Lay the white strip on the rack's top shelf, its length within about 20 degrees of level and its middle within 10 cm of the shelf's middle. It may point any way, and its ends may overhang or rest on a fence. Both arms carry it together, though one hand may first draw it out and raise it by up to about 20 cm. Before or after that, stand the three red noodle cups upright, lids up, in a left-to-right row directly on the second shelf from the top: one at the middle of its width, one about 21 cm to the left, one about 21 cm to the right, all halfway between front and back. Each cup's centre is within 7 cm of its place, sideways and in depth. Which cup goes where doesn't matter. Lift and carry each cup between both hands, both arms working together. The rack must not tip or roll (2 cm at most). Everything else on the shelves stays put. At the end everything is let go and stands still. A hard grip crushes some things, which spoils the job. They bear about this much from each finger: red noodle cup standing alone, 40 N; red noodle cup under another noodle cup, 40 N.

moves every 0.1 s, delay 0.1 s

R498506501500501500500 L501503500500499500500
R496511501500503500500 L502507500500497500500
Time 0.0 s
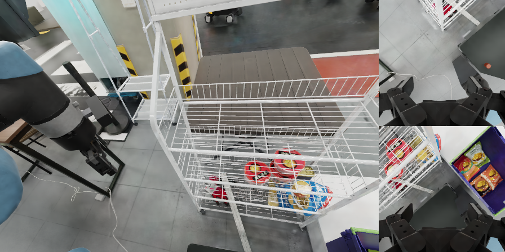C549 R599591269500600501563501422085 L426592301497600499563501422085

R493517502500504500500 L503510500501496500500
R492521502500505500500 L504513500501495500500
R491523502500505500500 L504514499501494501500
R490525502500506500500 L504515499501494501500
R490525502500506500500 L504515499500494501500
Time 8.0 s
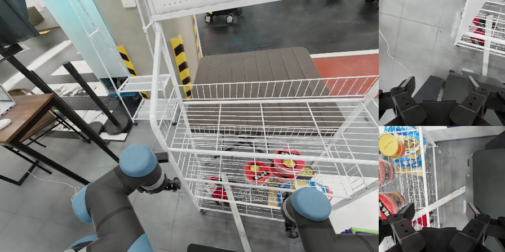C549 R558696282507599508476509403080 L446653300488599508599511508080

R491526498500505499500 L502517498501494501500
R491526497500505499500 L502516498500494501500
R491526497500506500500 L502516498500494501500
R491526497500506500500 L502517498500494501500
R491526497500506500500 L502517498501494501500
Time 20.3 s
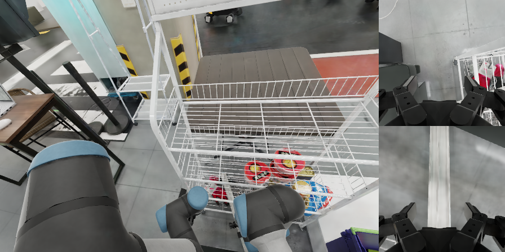C549 R524822293500600498402500479075 L462723297477597507529500596075

R501516504
R501514504
R501513503
R501512503
R501509503500500500460
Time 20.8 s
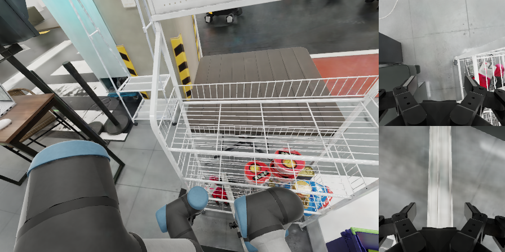C549 R524827293500600498402500479075 L462723297477597507529501596075

R500506502500500500460
R500503502500500500460
R500501502
R500501502500500500460
R500500501500500500460
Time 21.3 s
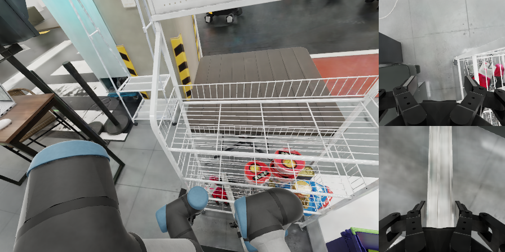C549 R524829294500600498402500479042 L462723297477597507529500596075

R500500501500500500461
R500500501500500500460
R501500501500500500460
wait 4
R500496502502500500490 L503504499
R500492504503500501490 L506507498
R500488505505500501490 L508511498
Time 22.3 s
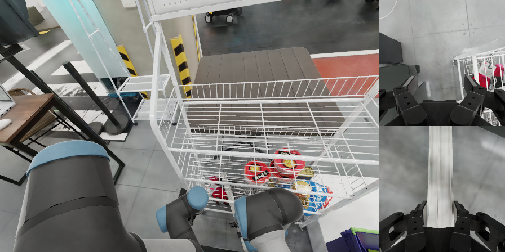C549 R524829294500600498402500479039 L462723297477597507529500596075

R499485507506500501490 L510515497
R499486506505500501490 L509513498
R499488506504500501490 L507510498
R500490504503492501490 L508512498
R500492503502484500490 L510514497
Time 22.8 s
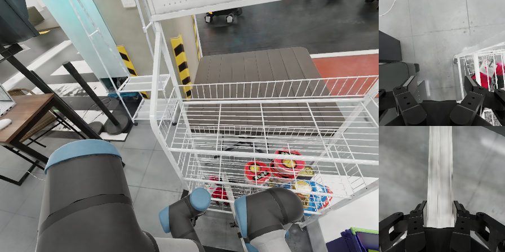C549 R524826294499600502402500479039 L464726296477597507529500596075

R500493503502484500490 L509513497
R500492503502479500490 L511515497
R501491503502476501490 L512517497
R501491503502479501490 L510514497
R502488502502477501490 L511516497
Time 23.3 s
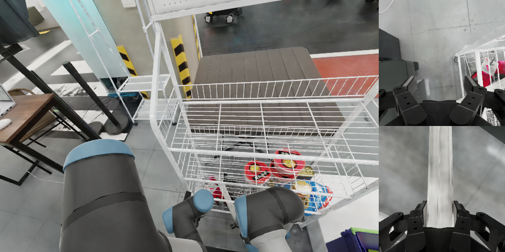C549 R524825294498600503408500461039 L467730296477597507529500596075

R504486502503476502490 L512517497
R504486502503479502490 L511516497
R506483501503479502490 L512517497
R507481499503479502490 L512518496
R508479498503478501490 L513519496
